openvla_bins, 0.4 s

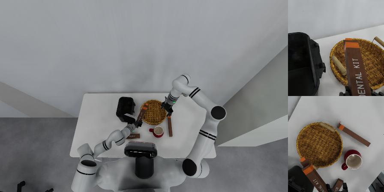R 142 103 980, -13 54 83, 55 74 -40, 57. L -41 199 1169, 32 -14 94, 91 32 -26, 35. Camera 1269, -2 -49 -87

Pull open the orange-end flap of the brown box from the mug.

128 128 128 128 128 128 235 157 145 151 97 95 95 99
